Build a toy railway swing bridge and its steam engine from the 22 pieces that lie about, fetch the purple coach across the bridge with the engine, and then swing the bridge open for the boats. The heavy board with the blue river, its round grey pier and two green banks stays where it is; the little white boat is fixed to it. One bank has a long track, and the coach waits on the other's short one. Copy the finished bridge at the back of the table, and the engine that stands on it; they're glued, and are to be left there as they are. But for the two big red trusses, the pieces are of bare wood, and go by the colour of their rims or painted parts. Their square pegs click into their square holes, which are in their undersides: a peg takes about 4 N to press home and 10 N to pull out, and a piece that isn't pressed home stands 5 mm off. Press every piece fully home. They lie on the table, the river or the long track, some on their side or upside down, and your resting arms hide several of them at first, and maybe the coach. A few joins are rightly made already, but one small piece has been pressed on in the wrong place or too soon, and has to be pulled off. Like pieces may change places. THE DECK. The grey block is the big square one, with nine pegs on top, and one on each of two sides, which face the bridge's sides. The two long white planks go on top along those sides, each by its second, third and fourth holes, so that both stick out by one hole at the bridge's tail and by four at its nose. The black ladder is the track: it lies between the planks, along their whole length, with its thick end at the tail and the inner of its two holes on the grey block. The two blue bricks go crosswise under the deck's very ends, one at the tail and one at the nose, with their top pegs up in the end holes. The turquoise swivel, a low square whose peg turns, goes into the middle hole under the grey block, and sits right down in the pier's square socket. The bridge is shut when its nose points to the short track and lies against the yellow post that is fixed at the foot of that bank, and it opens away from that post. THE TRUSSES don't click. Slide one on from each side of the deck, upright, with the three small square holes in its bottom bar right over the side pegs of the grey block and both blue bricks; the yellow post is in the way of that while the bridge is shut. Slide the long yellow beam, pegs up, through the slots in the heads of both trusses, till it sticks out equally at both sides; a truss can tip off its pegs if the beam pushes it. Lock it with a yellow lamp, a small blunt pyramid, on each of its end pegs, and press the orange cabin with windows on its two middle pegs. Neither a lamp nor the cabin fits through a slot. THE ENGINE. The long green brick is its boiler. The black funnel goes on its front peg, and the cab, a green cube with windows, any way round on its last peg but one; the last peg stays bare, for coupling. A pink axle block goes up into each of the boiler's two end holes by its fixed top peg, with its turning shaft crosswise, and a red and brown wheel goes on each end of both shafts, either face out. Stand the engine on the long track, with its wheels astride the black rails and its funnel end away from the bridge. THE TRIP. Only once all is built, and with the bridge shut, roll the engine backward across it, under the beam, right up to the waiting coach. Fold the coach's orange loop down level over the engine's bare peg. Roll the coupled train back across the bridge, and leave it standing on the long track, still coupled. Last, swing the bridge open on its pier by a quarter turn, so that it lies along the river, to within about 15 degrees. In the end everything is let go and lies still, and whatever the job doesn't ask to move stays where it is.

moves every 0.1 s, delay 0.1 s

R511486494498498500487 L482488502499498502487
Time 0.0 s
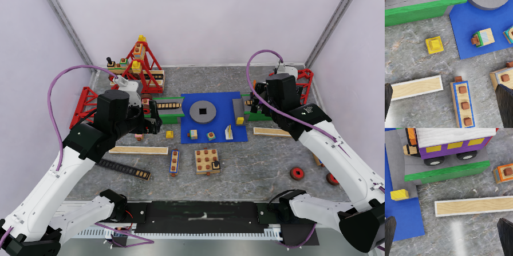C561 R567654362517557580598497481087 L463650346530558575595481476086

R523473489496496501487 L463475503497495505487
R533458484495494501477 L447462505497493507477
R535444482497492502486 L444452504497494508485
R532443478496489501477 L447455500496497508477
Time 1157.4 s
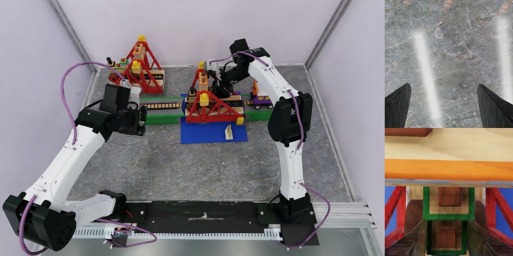C561 R519677389424565498498501600031 L448668348511582556598500480055

R499499500
R499499500500500500517
R500499500500500501516
R499499500500500501513
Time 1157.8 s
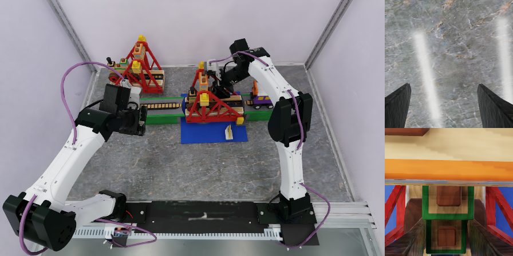C561 R519677389425566499499500600041 L448668348511582556598500480055

R498498499
R496498498
R497498499499499503500
R504488500
R511478500
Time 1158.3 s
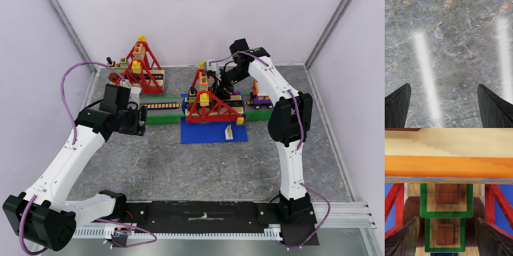C561 R520677389425566499499500600047 L448668348511582556598500480055

R519467499497502506500
R527463497493504508500
R531468495489508511500
R529470496488510513500
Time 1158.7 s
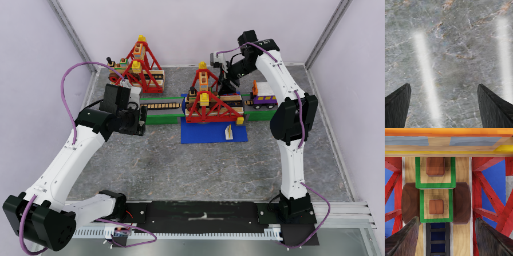C561 R526668392423564503502499600047 L448668348511582556598500480055

R524475496488511513496
R520470498491513511500
R514463502496515508483
R510455506501517505485
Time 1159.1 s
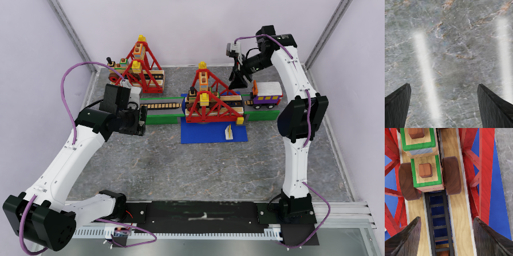C561 R535664394419558507515508599042 L448668348511582556598500480055

R505450513507520501479
R504449520510522497489
R504457525511525494486
R503464528511527493493
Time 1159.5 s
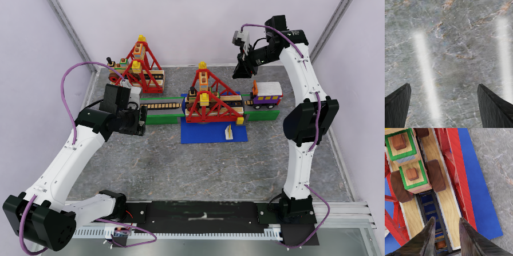C561 R538653398422558523532505595019 L448668348511582556598500480055

R500468529511528493488
R500469529511529493493
R503474529509530494490
R505480529508531495500
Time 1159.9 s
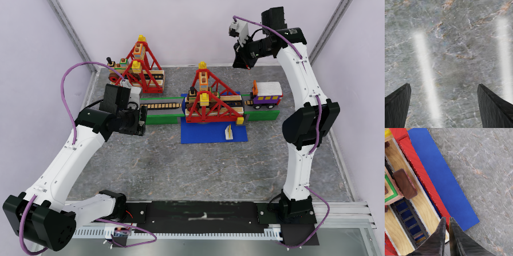C561 R538649405435562543552495585001 L448668348511582556598500480055

R508488528506531495500
R509496527504531495500
R510508523501529494500
R511519521498526494500
